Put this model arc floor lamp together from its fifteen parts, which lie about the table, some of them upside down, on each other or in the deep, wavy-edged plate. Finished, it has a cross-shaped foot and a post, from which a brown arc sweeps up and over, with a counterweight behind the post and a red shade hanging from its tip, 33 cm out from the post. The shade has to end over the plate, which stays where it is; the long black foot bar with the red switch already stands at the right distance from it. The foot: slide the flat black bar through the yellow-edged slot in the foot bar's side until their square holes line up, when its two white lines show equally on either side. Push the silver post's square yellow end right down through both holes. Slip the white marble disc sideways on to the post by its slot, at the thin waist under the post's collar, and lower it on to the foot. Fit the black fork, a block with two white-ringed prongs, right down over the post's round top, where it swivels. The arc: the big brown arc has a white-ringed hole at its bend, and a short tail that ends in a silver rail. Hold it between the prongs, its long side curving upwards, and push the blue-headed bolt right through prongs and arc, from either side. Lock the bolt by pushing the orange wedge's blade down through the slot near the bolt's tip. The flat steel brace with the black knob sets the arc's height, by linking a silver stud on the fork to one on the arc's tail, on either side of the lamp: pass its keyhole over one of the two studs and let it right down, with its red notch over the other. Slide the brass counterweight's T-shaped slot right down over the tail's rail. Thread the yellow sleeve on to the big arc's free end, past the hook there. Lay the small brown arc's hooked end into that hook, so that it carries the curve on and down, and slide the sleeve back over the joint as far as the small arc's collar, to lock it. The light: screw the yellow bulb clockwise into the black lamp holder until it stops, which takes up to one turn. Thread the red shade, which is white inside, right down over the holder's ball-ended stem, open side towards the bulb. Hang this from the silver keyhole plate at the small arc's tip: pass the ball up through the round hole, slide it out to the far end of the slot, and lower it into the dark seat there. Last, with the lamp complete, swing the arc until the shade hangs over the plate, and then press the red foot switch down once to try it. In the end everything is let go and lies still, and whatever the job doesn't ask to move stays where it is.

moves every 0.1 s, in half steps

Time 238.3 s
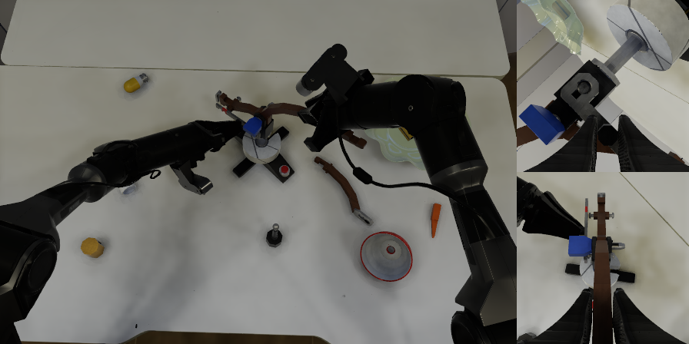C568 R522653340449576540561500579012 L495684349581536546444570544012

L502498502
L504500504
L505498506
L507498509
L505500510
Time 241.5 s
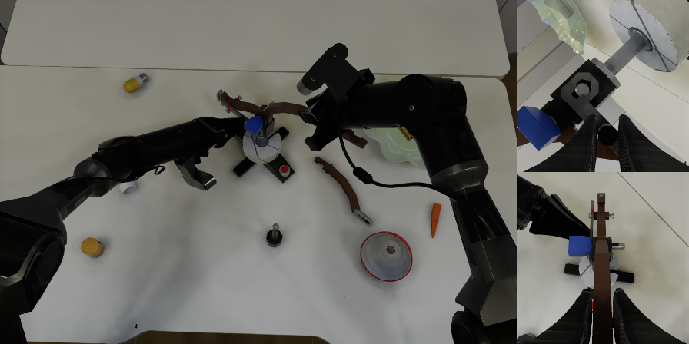C568 R523653340449576540561500579012 L497685351582534545446572544012

L496516500
L496516500
L496516500
L496516500
L496516500
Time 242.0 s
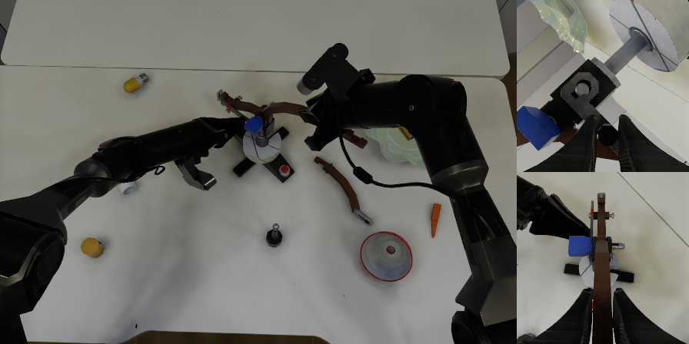C568 R523653340449576540562500579012 L497685352583534545446572544012

L496514500
L496514500
L496512500
L496512500
L498506500
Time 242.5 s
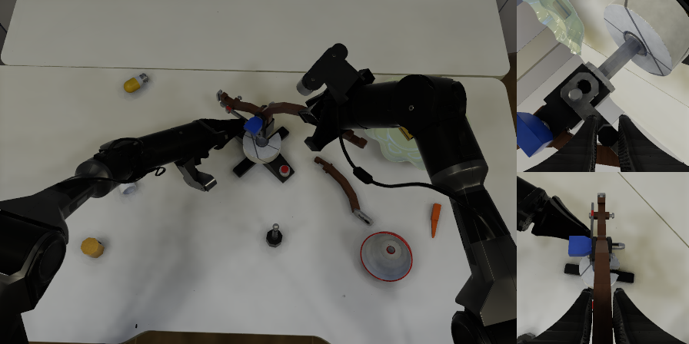C568 R523653340449576540561499579012 L497686352582534545446572544012

hold
hold
L498500498498500500514
L500500498500500500514
L500496498500502500508
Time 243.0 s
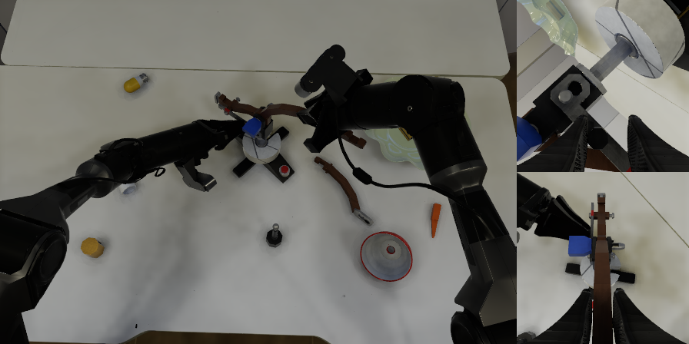C568 R522653339449576539560499580012 L496688352581536546444572542025

L502490496
L502490498
L502488500
L502488500
L502488500
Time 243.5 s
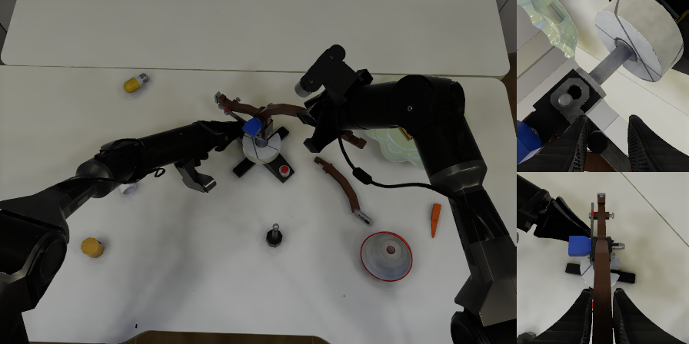C568 R522653339449576539560499580012 L496688351581537545444572542025

L502488500
L502490500
L502490500
L502492502
L500494502
